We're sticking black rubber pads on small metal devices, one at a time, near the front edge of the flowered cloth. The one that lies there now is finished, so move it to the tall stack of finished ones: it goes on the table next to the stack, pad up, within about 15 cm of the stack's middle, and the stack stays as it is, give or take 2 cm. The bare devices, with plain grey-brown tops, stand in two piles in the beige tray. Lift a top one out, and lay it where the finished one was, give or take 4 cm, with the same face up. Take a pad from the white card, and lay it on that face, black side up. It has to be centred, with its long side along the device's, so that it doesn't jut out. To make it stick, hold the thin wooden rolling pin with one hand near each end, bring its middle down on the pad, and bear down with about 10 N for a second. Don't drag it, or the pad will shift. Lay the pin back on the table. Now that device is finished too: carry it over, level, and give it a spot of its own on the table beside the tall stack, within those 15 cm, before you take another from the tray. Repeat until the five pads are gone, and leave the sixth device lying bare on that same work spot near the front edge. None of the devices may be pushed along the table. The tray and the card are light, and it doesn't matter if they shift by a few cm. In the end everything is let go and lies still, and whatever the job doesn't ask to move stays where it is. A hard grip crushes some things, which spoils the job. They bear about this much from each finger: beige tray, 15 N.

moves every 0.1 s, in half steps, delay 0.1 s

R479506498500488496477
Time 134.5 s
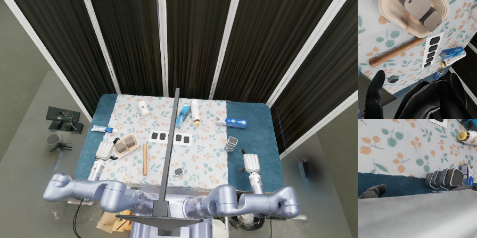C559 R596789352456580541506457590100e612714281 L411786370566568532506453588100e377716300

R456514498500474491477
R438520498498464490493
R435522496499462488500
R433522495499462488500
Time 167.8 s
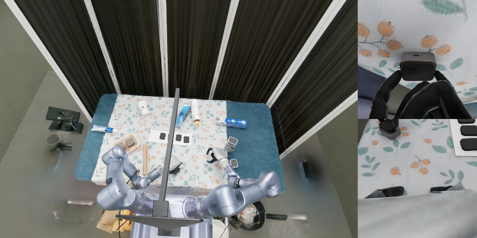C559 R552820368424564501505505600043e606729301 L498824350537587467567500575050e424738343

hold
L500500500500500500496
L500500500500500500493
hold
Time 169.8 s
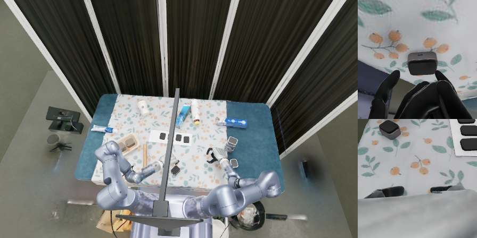C559 R552820368424564501505505600043e606729301 L491819353533587465575498566049e417728345

L431502526508528506500
L428502527510528507500
L428502527510530507500
L429504525511530505500
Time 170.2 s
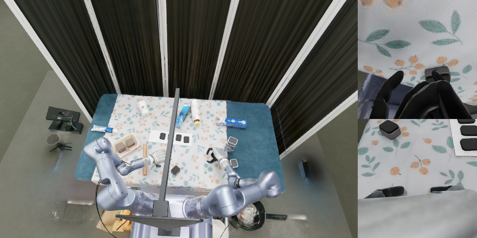C559 R552820368424564501505505600043e606729301 L478819358524590463586498551043e410718345

L429504525511530505500
L432502524511530505500
L433500527511530505500
L462498514507518504500
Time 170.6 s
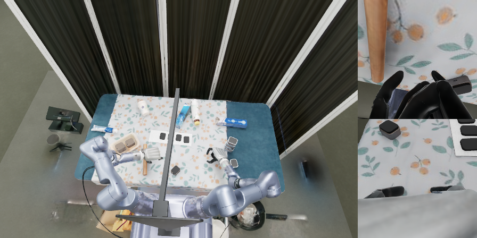C559 R552820368424564501505505600043e606729301 L464819363514592464594498533043e408714345

L467500512505516503500
L462500512504518502500
L458500517507518504500
L479500505504512502500
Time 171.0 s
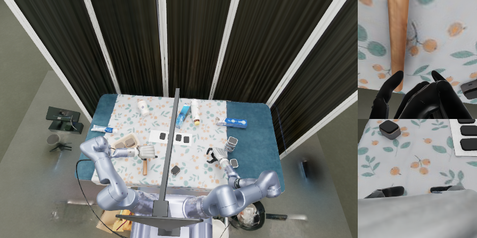C559 R552820368424564501505505600043e606729301 L456819367508594467598499521043e409714345

L481502502502508501500
L480502504502508501500
L478502504502508501500
L483500503502508501500
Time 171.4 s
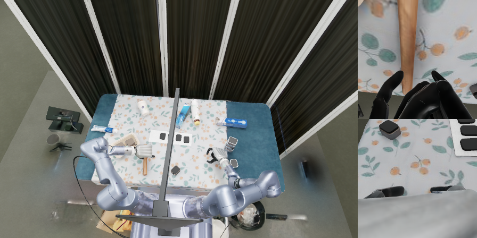C559 R552820368424564501505505600043e606729301 L452819368506595468599499515043e409716344

L486502502502508501500
L486502502500506500500
L486502502500506500500
L486502502502506501500
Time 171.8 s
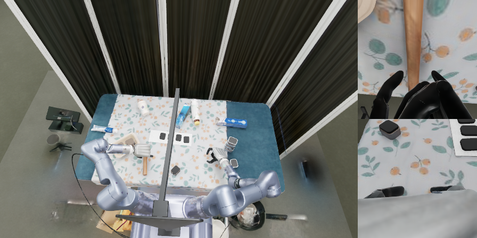C559 R552820368424564501505505600043e606729301 L449819370504595469599499511043e408718344

L489502499
L495502497
hold
hold
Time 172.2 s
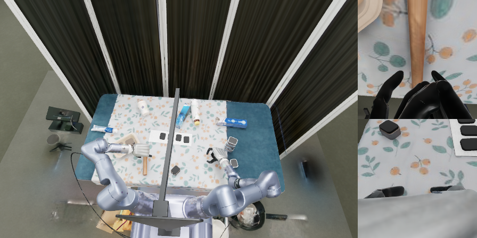C559 R552820368424564501505505600043e606729301 L447819370503595469600500509043e408719344

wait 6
L501514498
L501526498
L501520498
L500516500
L499518502
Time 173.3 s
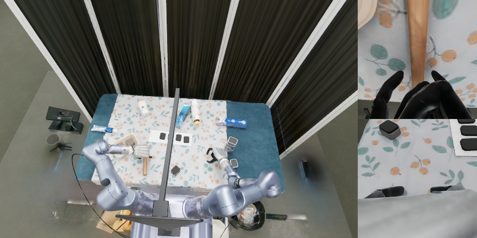C559 R552820368424564501505505600043e606729301 L447823369503595469600500508043e409723343

L501518498
L503512499
L502510501
L500512500
